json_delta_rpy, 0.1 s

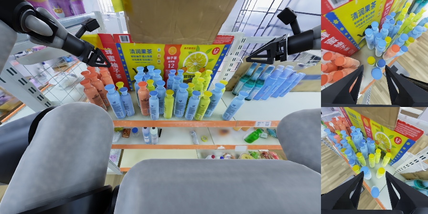R 492 -300 339, 57 58 -58, 72 -70 1, 54. L 497 296 311, 50 -47 -73, -67 -74 1, 55. Base. Camera 66 60 494, 69 0 -72, 1 -100 0

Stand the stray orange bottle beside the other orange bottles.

{"right": {"grip": 0.62}, "left": {"position": {"x": -7.4, "y": -18.0, "z": -11.9}, "rotation": {"roll": 2.2, "pitch": 2.6, "yaw": -4.5}, "grip": 0.62}}
